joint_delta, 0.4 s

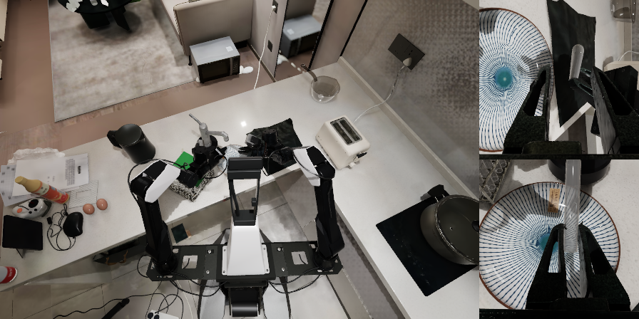R joints 31 115 -78 -18 29 -31, 436 4 106, 31 83 -46, 94 -35 0, 10. L joints -34 99 -45 -48 3 -55, 424 85 139, 75 -51 -42, 11 -54 84, 30. Camera -96 26 1042, 46 -1 -89, -2 -100 0

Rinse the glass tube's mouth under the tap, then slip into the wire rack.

R514515483501509494490 L500502497501501499501
